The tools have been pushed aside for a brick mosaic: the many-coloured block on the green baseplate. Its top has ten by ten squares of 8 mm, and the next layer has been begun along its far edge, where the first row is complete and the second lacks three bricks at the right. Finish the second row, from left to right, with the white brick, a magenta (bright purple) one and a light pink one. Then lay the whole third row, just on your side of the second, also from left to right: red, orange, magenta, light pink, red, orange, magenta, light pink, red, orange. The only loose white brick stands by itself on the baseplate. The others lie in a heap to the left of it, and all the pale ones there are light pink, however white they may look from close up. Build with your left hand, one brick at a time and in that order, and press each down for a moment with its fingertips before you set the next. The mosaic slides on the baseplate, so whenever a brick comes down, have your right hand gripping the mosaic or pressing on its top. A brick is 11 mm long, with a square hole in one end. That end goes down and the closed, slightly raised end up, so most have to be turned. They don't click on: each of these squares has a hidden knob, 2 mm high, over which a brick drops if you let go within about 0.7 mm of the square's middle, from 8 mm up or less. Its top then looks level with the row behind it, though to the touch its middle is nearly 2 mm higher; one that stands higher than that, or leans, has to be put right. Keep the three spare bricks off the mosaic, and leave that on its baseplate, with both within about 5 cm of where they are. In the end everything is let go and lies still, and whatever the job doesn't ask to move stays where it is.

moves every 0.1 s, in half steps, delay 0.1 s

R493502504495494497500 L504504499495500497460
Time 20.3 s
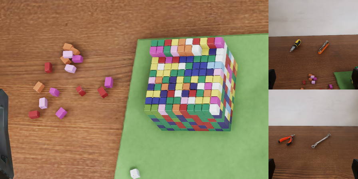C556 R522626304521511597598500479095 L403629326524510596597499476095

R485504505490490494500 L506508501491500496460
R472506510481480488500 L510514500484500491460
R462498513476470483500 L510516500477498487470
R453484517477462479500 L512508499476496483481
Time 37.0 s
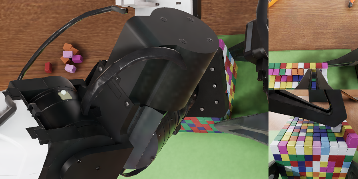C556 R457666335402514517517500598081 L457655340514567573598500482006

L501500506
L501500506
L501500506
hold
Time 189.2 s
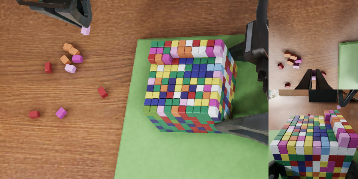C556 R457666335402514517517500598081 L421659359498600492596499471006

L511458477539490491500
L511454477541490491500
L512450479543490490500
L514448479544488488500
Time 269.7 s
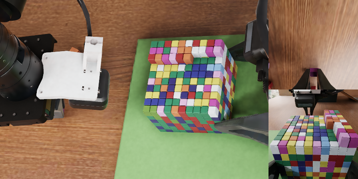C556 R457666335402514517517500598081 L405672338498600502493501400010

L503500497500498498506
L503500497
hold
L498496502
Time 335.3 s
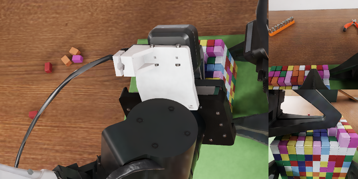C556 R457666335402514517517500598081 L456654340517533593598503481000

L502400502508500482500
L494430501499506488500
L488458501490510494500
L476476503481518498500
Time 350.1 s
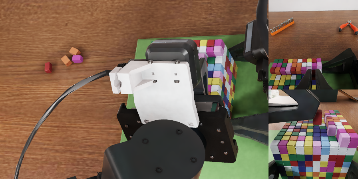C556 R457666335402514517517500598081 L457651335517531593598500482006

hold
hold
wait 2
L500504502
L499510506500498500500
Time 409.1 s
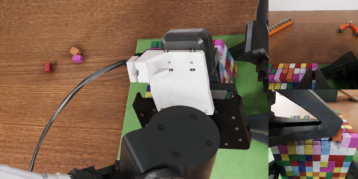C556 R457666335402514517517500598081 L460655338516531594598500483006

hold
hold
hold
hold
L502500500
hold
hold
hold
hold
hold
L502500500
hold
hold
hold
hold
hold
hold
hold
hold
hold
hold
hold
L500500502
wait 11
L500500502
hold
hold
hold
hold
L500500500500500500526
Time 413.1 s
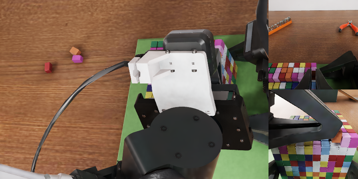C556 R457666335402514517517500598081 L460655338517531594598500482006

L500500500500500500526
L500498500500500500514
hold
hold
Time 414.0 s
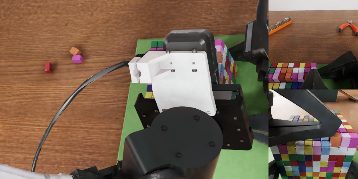C556 R457666335402514517517500598081 L460655338517531594598500482000

L502494508
L500496508
L497502507
L495506505
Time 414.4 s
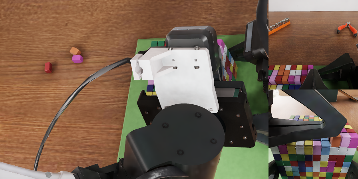C556 R457666335402514517517500598081 L461654339518531593598499482000

L493512504497498505500
L490518502497500507500
L493514504497500507500
L493512504
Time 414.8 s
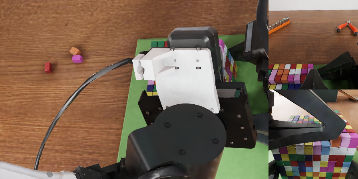C556 R457666335402514517517500598081 L461655339517532593598500482000

L493512504
L493510504
L493510504
L492510502
L492510502
L494510499
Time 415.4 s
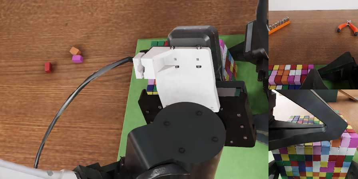C556 R457666335402514517517500598081 L461655339517532593598500482000

L494510499
L494510499
L494510499
L494508499
R500500500500500500514 L496478501501498496500
R500500500500500500514 L498448502504498489500
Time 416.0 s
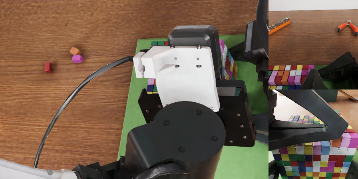C556 R457666335403514517517500598083 L461655339517532593598501482000

R500500500500500500508 L501418504508498482500
L506408499510498479500
R502500500 L508402492508500480500
R504500499 L500420482499500488500
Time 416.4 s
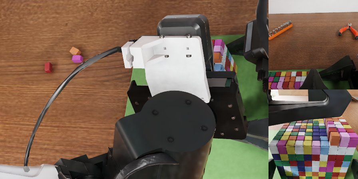C556 R457666335403514518518500598094 L460650339516532593598502482000

R508500500 L496426474492500490500
R512500499 L490436465484500485500
R512498499 L491442459479500480500
R516498498 L491454451475500479500
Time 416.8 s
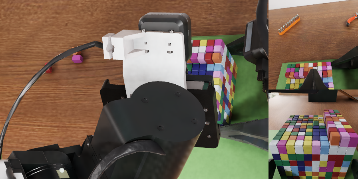C556 R457666335403514517517500598094 L452647334510547588598512482000

R520498500 L493462448474500477500
R524498499 L495460448474498473500
R527498500 L495458448474498473500
R529494500 L503456456479496472500
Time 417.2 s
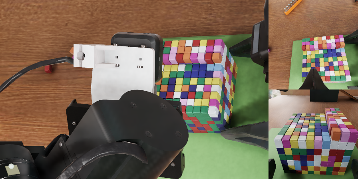C556 R459666334402514516516500599094 L445648326507562578597514481000

R528492498 L509456465485498471500
R536490498 L518460480494498473500
R542486497 L524462488501498475500
R550474495503502497500 L525462494503498479500
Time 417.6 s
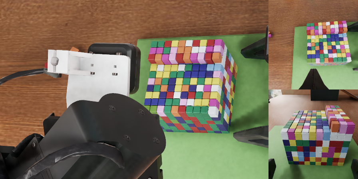C556 R463666333402515516516501599094 L442647321508570571598508481000

R552464496505502493500 L524462497506500482500
R542466503515502493500 L522462499506500482500
R534462513528500490500 L522462499506500482500
R527452519530498487500 L518466500507498484500
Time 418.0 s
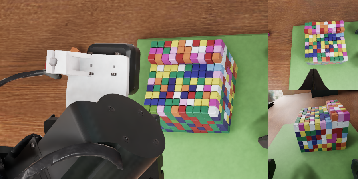C556 R470665329403519514517513598094 L443645321511570571598504481000

R528446523530500487500 L513478501504498491500
R525440531537500490500 L504490501
R522440532535498492500 L501496504
R519442529531498493500
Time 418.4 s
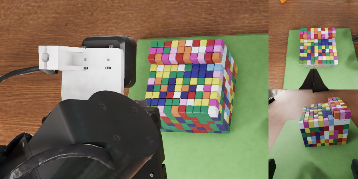C556 R472663328404525513517513598094 L445643320513568572598500482000

R517444529531498493500
R517442529530500495500
R519442529528500496500
R514446528524500497500
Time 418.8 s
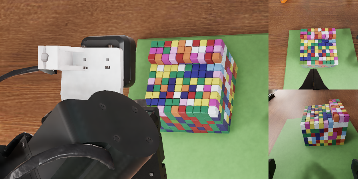C556 R474661327405529513516510598094 L445643321513568572598500482000

R510452528524500499500
R508456529523500501500
R508456527521500501500
R508456527521500503500
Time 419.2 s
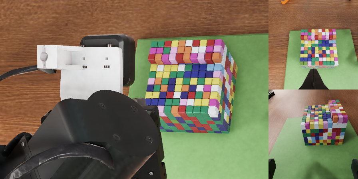C556 R474660328406530513516508598094 L445642321513568573598500482000

R508456527521502503500
R505462521517502504500
R501472512509500504500
R499486504
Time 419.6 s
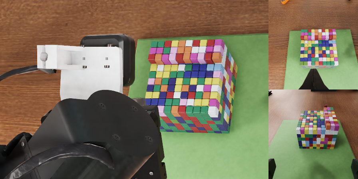C556 R475655331406529516516499599094 L445642321513568573598500482000

R500492502
hold
hold
hold
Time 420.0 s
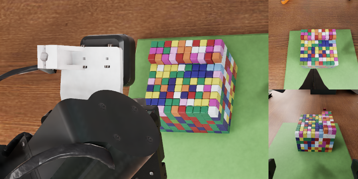C556 R476654331405528516516500599094 L445642321513568573598500482000

hold
hold
hold
hold
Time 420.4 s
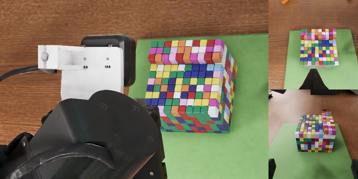C556 R476654331405528516516500599094 L445643321513568572598501482000

hold
hold
hold
hold
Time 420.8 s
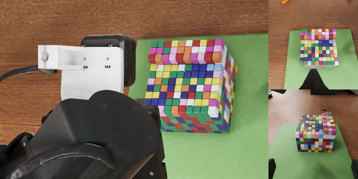C556 R476654331405528516516499599094 L445643321513568572598501482000

hold
hold
hold
hold
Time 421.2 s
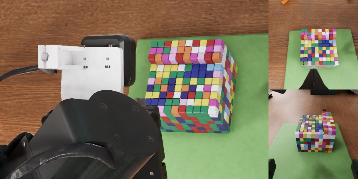C556 R476654331405528516516499599094 L445643321513568572598501482000

done
